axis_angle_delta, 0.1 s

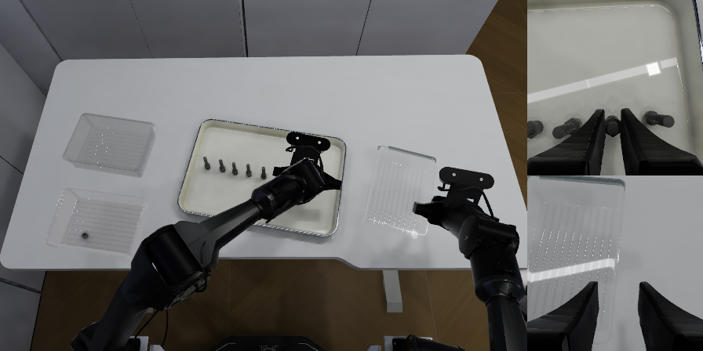R 279 -355 121, 56 -12 -82, -21 -98 0, 29. L 380 -96 49, 46 -12 -88, -24 -97 1, 12. Camera -14 -14 869, 44 2 -90, 1 -100 -2

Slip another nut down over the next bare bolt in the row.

right position: 0.0 0.0 0.0; rotation: -0.81 -0.24 0.53 0.1; gripper: 3.0
left position: 0.0 -0.1 -0.8; rotation: 0.96 0.29 -0.06 1.0; gripper: 0.0
